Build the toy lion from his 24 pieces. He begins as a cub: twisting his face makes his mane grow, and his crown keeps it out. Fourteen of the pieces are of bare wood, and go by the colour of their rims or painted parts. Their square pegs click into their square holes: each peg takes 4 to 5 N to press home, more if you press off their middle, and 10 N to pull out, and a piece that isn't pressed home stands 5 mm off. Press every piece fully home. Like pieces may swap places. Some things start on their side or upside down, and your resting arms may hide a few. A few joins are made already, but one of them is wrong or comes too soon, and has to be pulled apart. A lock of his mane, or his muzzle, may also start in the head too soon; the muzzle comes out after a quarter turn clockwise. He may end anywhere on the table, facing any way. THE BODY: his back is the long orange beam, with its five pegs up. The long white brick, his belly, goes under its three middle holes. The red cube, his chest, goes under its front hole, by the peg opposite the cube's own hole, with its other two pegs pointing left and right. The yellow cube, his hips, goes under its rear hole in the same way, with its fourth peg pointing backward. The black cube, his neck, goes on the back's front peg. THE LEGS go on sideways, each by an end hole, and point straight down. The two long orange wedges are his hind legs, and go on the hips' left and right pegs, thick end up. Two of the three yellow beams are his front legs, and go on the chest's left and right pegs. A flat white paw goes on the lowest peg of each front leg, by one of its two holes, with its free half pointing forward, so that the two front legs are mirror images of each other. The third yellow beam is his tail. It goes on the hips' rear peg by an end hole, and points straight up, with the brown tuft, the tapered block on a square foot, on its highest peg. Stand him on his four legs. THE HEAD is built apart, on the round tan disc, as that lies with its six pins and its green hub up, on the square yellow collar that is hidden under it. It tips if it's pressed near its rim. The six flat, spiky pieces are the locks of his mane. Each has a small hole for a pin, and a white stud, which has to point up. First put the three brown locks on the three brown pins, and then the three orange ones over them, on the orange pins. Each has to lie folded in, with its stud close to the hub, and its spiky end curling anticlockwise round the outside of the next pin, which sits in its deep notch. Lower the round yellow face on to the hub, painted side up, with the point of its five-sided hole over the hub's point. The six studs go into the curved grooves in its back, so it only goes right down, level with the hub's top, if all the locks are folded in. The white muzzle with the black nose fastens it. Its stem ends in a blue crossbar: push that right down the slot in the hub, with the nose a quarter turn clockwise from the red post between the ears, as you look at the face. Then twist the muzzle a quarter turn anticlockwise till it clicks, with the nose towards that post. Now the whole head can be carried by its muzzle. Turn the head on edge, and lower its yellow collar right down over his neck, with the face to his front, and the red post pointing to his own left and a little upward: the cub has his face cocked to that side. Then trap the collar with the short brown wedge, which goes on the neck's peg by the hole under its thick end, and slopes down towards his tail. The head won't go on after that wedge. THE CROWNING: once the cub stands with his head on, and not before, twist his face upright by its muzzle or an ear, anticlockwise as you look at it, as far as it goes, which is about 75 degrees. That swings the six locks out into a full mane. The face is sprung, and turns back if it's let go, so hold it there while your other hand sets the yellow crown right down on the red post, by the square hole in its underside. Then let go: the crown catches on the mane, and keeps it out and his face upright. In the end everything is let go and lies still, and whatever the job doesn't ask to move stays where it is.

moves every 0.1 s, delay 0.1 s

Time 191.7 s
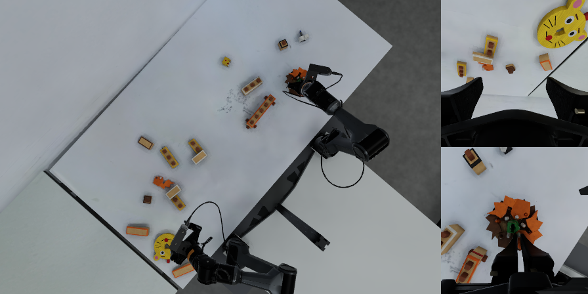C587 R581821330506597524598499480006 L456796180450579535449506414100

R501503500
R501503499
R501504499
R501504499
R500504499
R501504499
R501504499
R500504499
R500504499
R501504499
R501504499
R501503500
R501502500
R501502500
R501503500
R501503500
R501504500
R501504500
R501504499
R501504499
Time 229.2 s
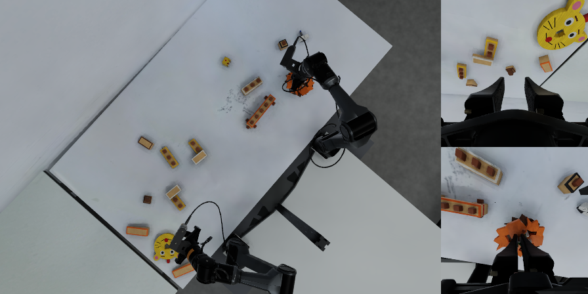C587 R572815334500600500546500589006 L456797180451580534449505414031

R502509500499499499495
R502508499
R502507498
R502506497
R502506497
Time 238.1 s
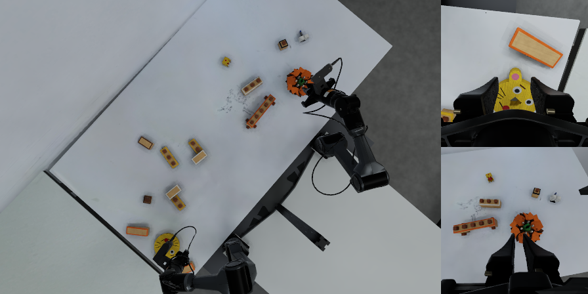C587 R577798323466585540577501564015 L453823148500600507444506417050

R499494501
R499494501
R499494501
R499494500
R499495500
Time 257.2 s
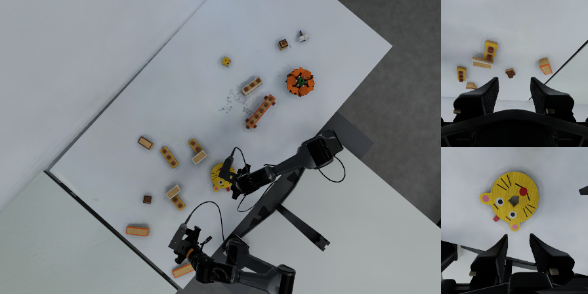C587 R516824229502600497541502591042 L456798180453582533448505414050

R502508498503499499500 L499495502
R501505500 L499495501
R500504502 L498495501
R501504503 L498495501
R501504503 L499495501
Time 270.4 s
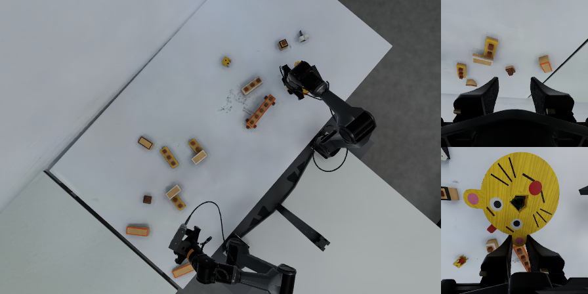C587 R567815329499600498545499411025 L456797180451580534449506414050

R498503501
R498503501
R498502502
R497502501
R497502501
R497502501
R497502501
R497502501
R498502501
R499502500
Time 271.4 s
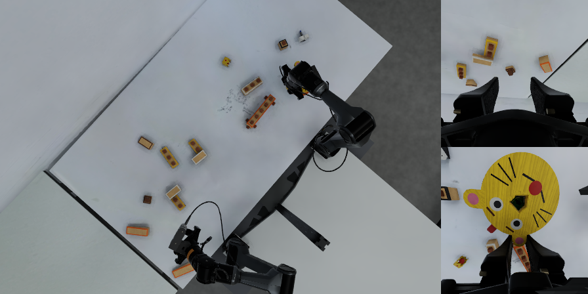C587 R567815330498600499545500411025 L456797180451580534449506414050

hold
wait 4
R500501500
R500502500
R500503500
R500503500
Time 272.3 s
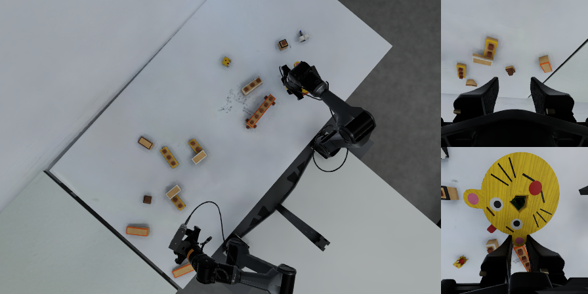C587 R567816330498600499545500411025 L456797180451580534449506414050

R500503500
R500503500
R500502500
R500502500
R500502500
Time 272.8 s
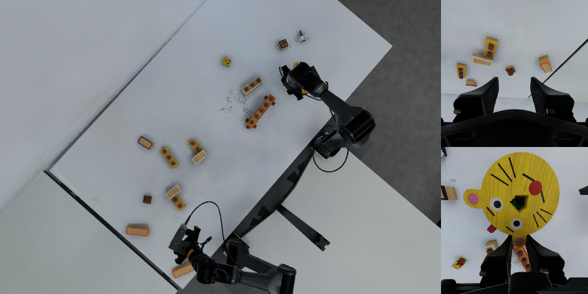C587 R567817330498600499545500411025 L456797180451580534449506414050

R500503500
R500503500
R500502500
hold
hold
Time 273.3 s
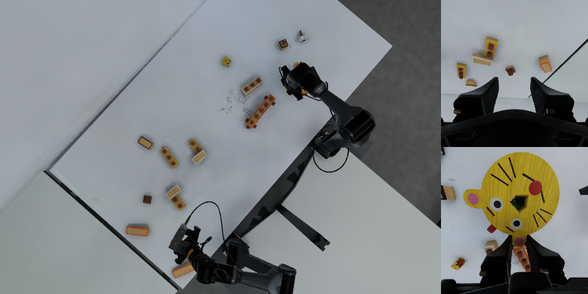C587 R567818329498600499545500411025 L456797180451580534449506414050

hold
R500502501
R500503500
R500504500
R500505500
R500505500
R500505500
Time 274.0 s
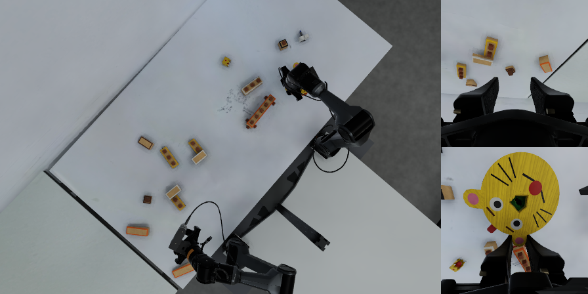C587 R567819329498600499545500411025 L456797180451580534449506414050

R501505500
R501505501
R500504501
R500503500
hold
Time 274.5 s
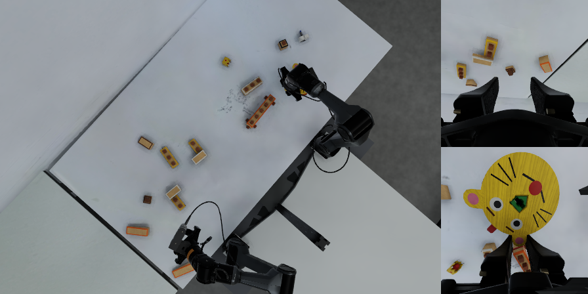C587 R566822329498600499545500411025 L456797180451580534449506414050

hold
R501499500
R501499501
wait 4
R500499500500500500518
R500499500500500500518
R500499500500500500514
hold
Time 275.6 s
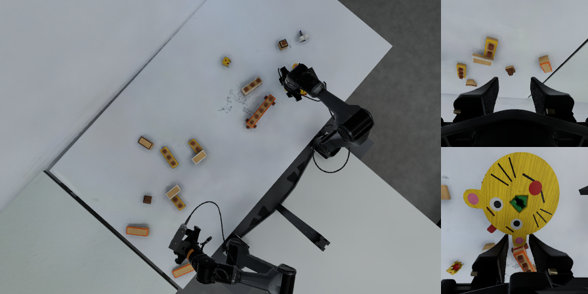C587 R566822329498600499545500411040 L456797180451580534449506414050

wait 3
R500485502501499501500
R500471503502499502500
R500458506506498504500
R501452509510497507500
R502452513515495509523
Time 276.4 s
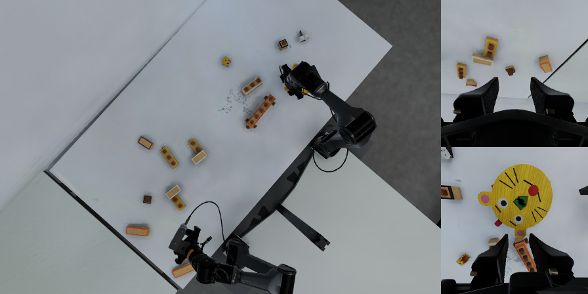C587 R566813331495600502545504411041 L456797180451580534449506414050

R504454516517494509523
R505466523518490506511
R506476531519488503500
R507490539518485499500
R509498544518483497500
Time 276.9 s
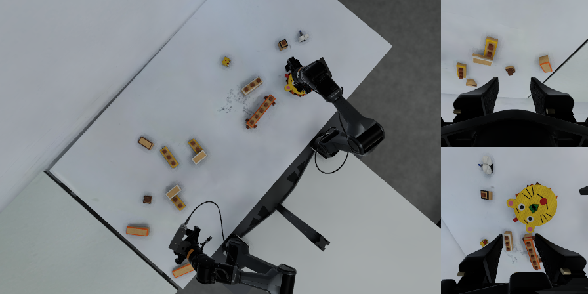C587 R567800338485597521553525419063 L456797180451580534449506414050

R512504545517482494500
R514509545516482492500
R516511543515482490500
R517510542515482489500
R518509540515482488500
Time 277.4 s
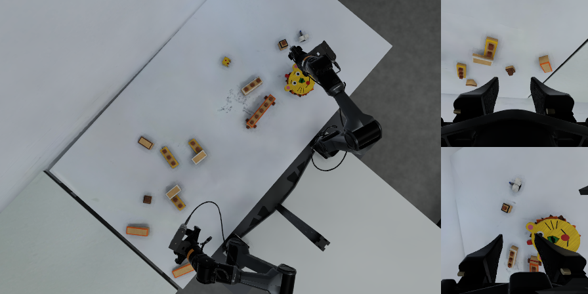C587 R572802357485591538573536442063 L456797180451580534449506414050

R519508539515482487500
R520509538515483486500
R521510537515484486500
R520512535516485487500
R520513533517485487500
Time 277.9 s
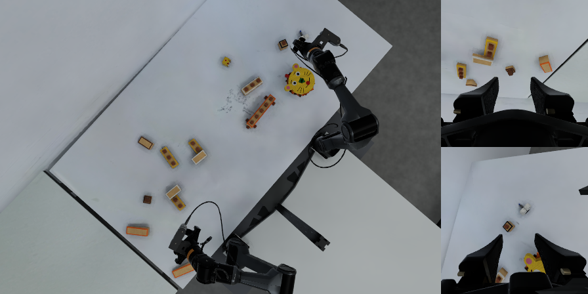C587 R580806371490585552588532466063 L456797180451580534449506414050

R518513529517485487500
R516513527517484488500
R513512523516484488500
R511511520516483488500
R508510515516483489500
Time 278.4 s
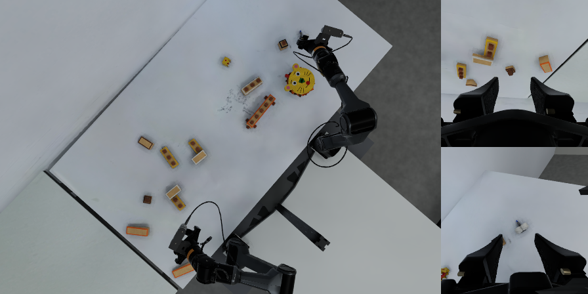C587 R586812380490575565596524487063 L456797180451580534449506414050

R506510512516482489500
R504509508516481490500
R502508506516481490500
R498507501515481492500
R496506499514482493500
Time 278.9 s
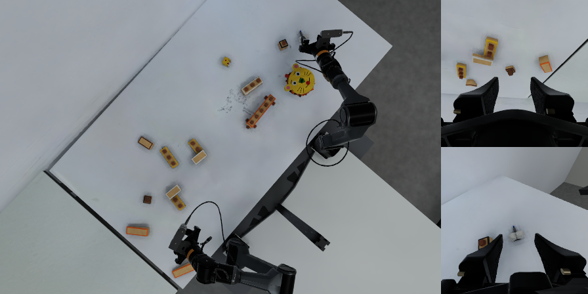C587 R588818383483563575598511513063 L456797180451580534449506414050

R496504498511486495500
R496503499509490497500
R495504500507493498500
R495505501506493498500
R496506501506494498500
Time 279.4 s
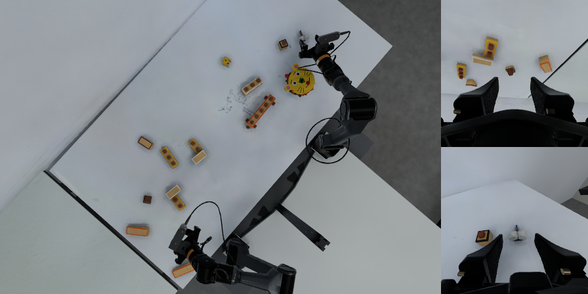C587 R587821382473555579595504530063 L456797180451580534449506414050

R498503501505495499500
R498501500504497500500
R499499500503498500500
R499498500
hold
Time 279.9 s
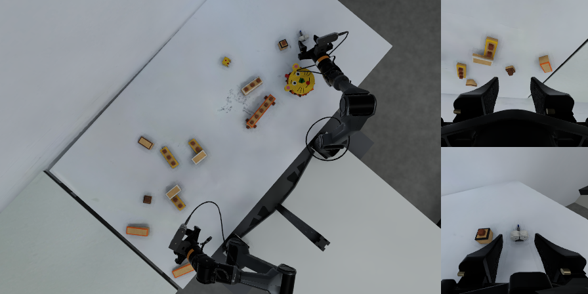C587 R586822382470553579594503534063 L456797180451580534449506414050

hold
hold
hold
hold
hold
hold
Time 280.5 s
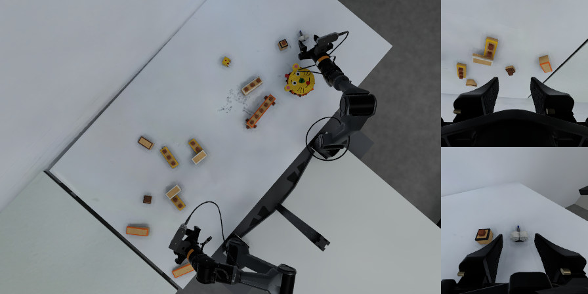C587 R586822382470552580594502534063 L456797180451580534449506414050

hold
R499507505
R499513509
R498514512501499500500
R498507513
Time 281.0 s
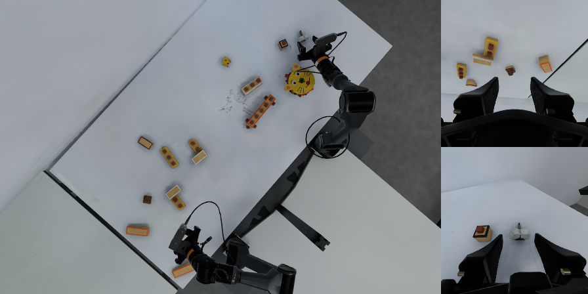C587 R586826382469554579593502536063 L456797180451580534449506414050

R498502513
R499501511
R499499509
R499499509
R498499510
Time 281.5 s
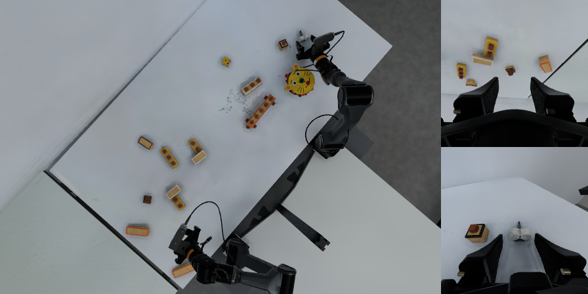C587 R585830384468553579593501537063 L456797180451580534449506414050

R498499509
R497499509
R497499509
R497498508
R498496506
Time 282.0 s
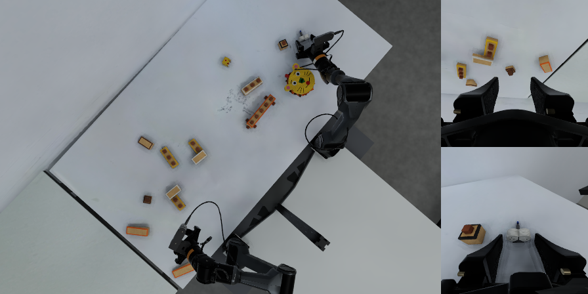C587 R585832386469553579593501536063 L456797180451580534449506414050

R498495505
R498494505
R498494505
R498494505
R498494505
R498495505
R498494505
R499496504
R499496503
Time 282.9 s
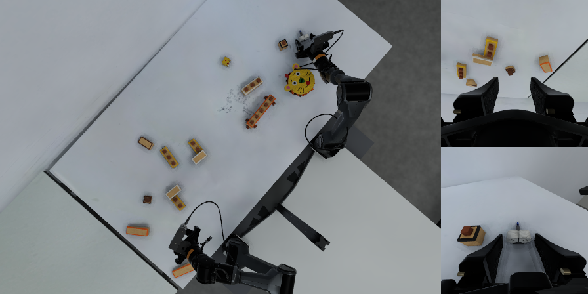C587 R585832387469552579593501536063 L456797180451580534449506414050

R499496503
R499496503
R499496503
R499496503
R499497503
R499498502
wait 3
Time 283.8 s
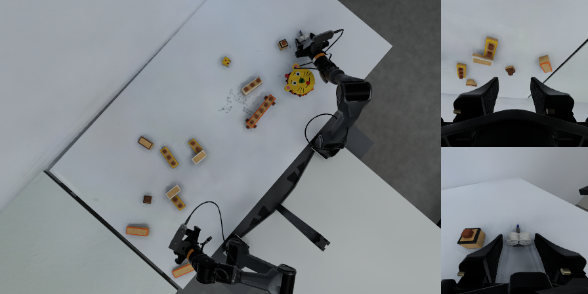C587 R585831388469552580593501536063 L456797180451580534449506414050

R500500500500500500460
R500500500500500500460
R500500500500500500460
R500500500500500500460
R500500500500500500460
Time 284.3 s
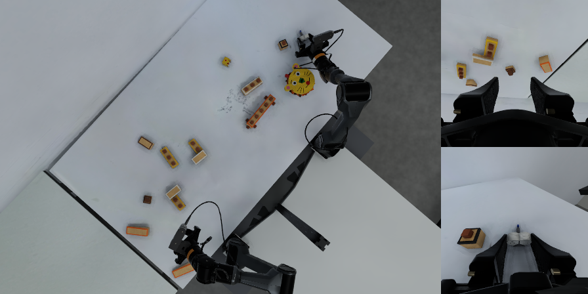C587 R585831388469552580593501536045 L456797180451580534449506414050

R500500500500500500460
R502488502500500498490
R504477503500500497490
R511471508502501491490
R516472512503502487490
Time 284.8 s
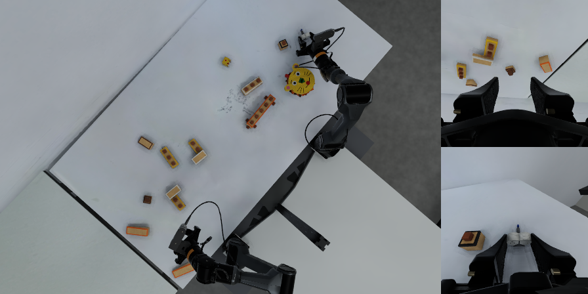C587 R585827389470552580594499535045 L456797180451580534449506414050

R523477516503503481490
R527480517503504479490
R530480517502504477490
R531479516501504477490
R531477514499503477490
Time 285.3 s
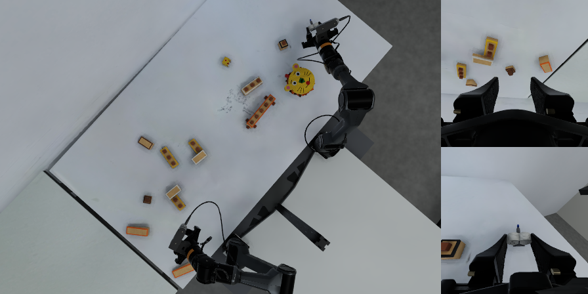C587 R593820396486554583591473533045 L456797180451580534449506414050

R530475512498502477490
R526474509496499477490
R524473506495498478490
R519473503493495479490
R515472501492493479490
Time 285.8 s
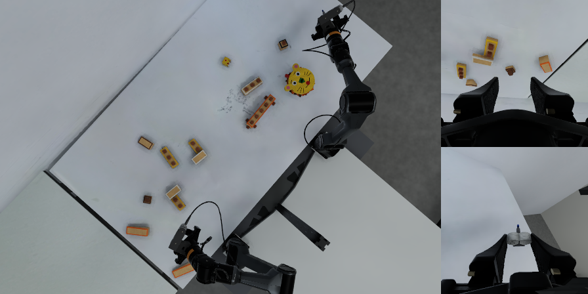C587 R603811401503559581578448535045 L456797180451580534449506414050

R508471498492489481490
R503471495491487484490
R497470493492485486490
R493470491493483487490
R489470490494481489490
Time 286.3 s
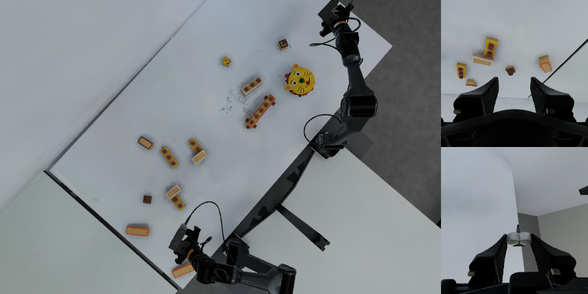C587 R605800401504566575555436553045 L456797180451580534449506414050

R486470489495480491490
R483471487496480492490
R481472485497479492490
R478481481497480492490
R475488477496480491490
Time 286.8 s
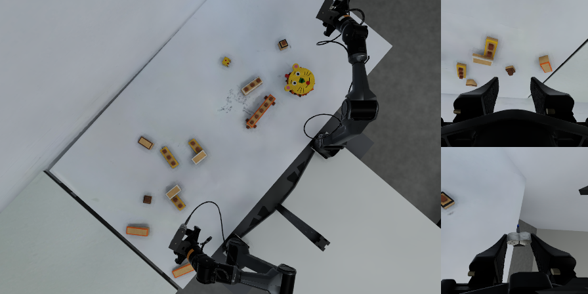C587 R598790396491570571529434569045 L456797180451580534449506414050

R472499472495482490490
R470507468493483489490
R480507475495488491490
R484513473493489489490
R483516469493488488490
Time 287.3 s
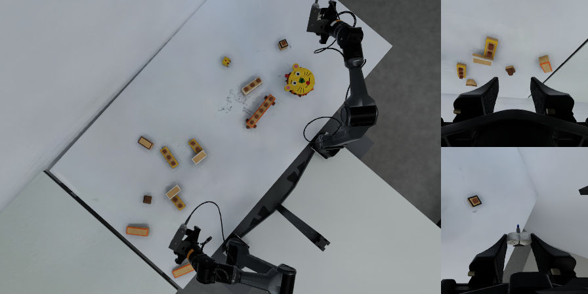C587 R587789386484576563502436577045 L456797180451580534449506414050

R488513474494491491490
R488513471494489489490
R487514467494488487490
R487516461493485484490
R488517459493484483490
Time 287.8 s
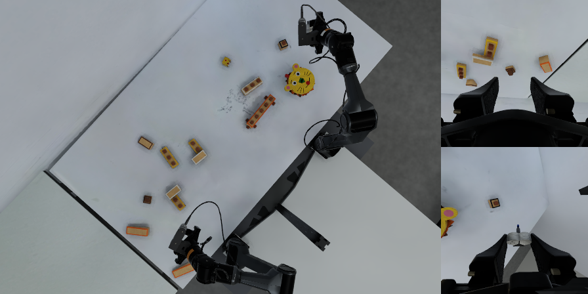C587 R580794374486582555479443579045 L456797180451580534449506414050

R491516459493484483490
R494516460493485483490
R497515460494485482490
R500514461495485482490
R503513462495485482490
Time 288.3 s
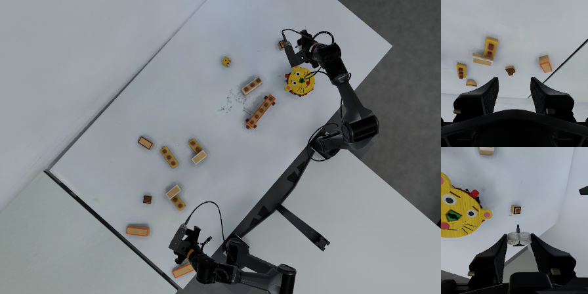C587 R576798360492588547453455575045 L456797180451580534449506414050

R505512463496485482490
R508510464496485481490
R510509465497485481490
R512508467497485480490
R514508468498485480490
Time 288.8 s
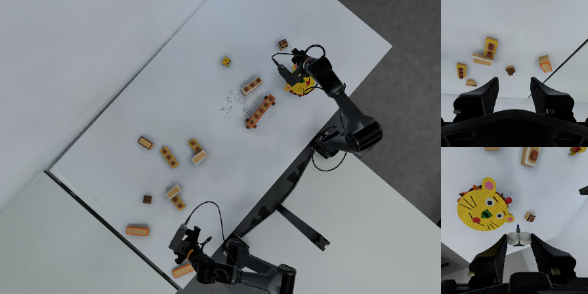C587 R577801346501590543428471563045 L456797180451580534449506414050

R516507471499485480490
R517505474499487482490
R515504482499491486490
R515504485500492487490
R514504487500493488490
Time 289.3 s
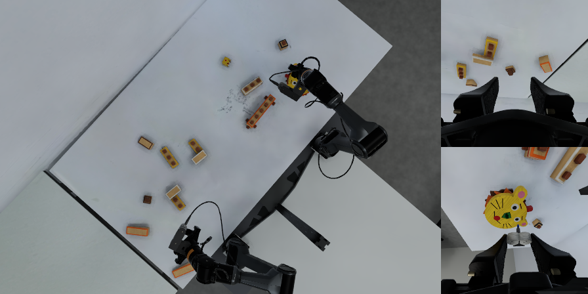C587 R581803337512589545412488547045 L456797180451580534449506414050

R514505487500493488490
R512504490500495491490
R511506493500497492490
R509507495500498494490
R508509495500498494490
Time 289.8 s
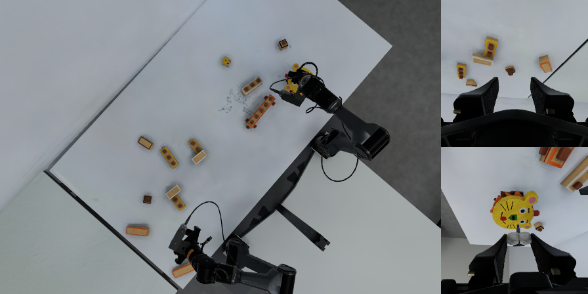C587 R583804334515587547408495539045 L456797180451580534449506414050

R508510496501498494490
R507507497501499495490
R506504499501500497490
R506501499
R506501499
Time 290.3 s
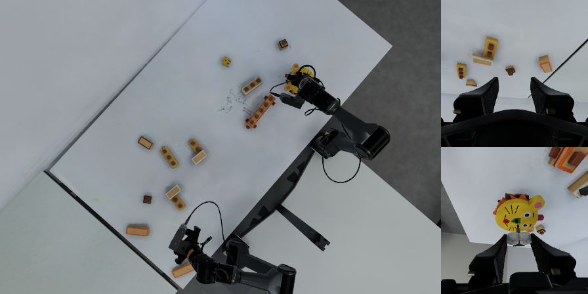C587 R583806333517587547407499536045 L456797180451580534449506414050

R506502499
R506502499
R506502499
R506501499
R506501499
R505501499
R505501499
R505501499
R504500500
R504500500
R504500500
R503500499
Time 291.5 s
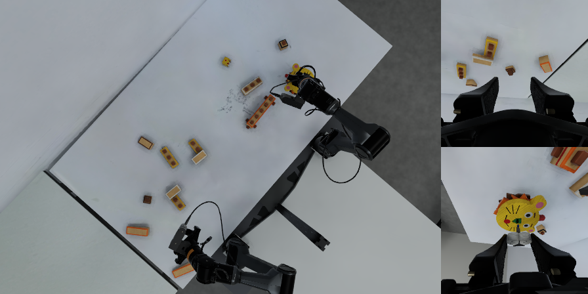C587 R584806333518586547407499536045 L456797180451580534449506414050

R503500499
R503500499
R503500499
R503501499
R503501499
R503500499
R503500499
R502500499
R502500500
R502500500
R501502500
R501504500
R500506500
R499507500500499499490
R499506501
R500505501
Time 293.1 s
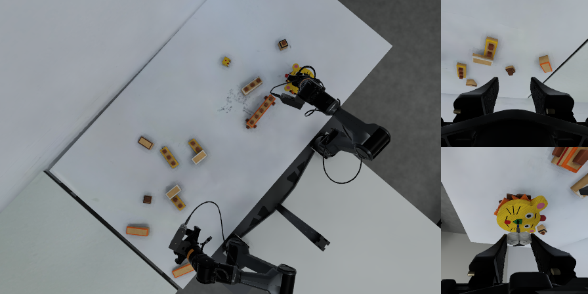C587 R584807333518586548407499537045 L456797180451580534449506414050

R500505501
R500505500
R501505500
R501504500
R500503501
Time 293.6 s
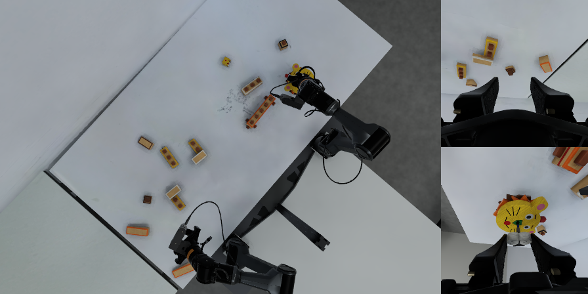C587 R584808333518586548407499536045 L456797180451580534449506414050

R500503501
R500503501
R500503501
R500503501
R500503501
R500502500
R500501500
hold
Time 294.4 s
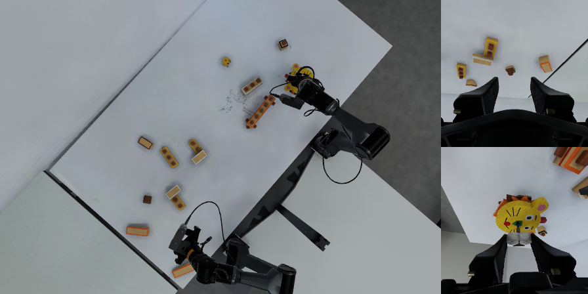C587 R584808333518586548407500536045 L456797180451580534449506414050

hold
R500502500
R500503500
R500503500
R500503500
R500503500
R500504500
R501504500
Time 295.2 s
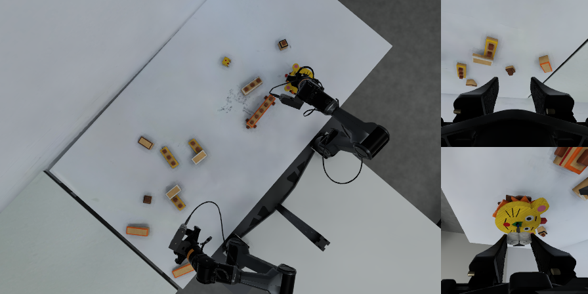C587 R584809333518586548407500536045 L456797180451580534449506414050

R501504500
R501503500
R500504499
R500505499
R501505499
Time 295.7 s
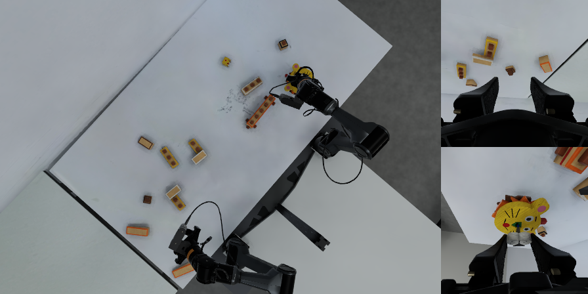C587 R584810334518586548407500536045 L456797180451580534449506414050

R501505498
R501505498
R501505498
R501505498
R501505498
R501505498
R501505498
R501505498
R500505498
R501504498
R502503498
R503503498
R504503497
R503503498
R503503500
R502503500
R501503500
R500503499
R499503498
R500503497
R501503496
R502503496
R504503496
R504503497
R504503498
R503503498
R503503499
R502503499
R501503499
R502503498
R502503498
R502503498
R502503498
R502503498
R502503498
R502503498
R502502498
R502502498
R502502498
R502500498
R502499498
R502497499
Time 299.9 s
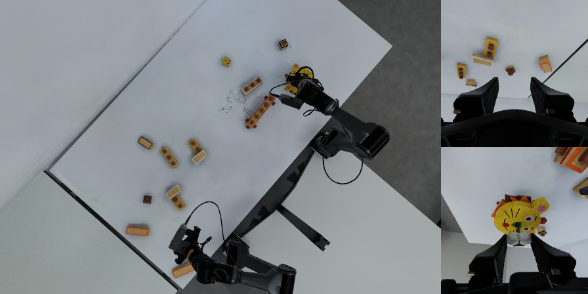C587 R584810334518585549406499535045 L456797180451580534449506414050

R501495499
R501493500
R500492500
R500490500
R499489501501500501490
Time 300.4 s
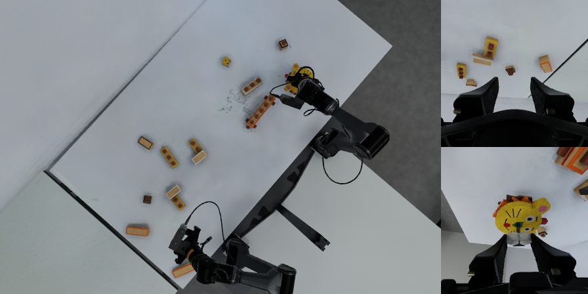C587 R584809334518586548406500535045 L456797180451580534449506414050

R498488502
R498487502
R498488502
R498491501
R499494501
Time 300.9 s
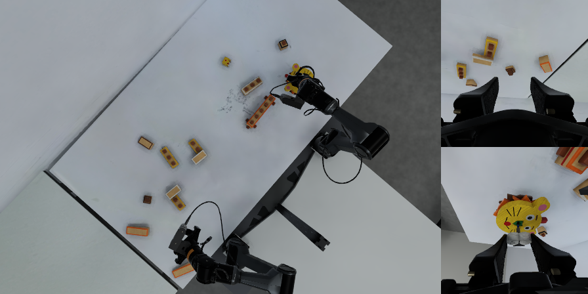C587 R585808334519586548406501535045 L456797180451580534449506414050

R499495501500500502490
R499496501
R499497500
R498497500
R498497500
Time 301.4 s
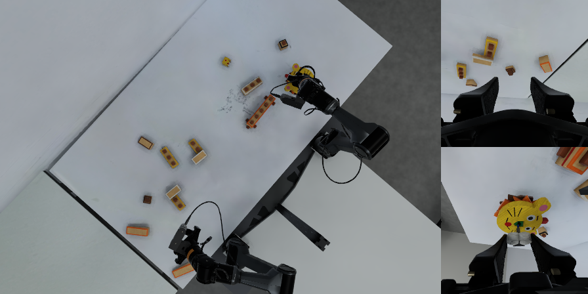C587 R585809333519587547406501535045 L456797180451580534449506414050

R498498501
R498498501
R498497501
R498496501
R498496501
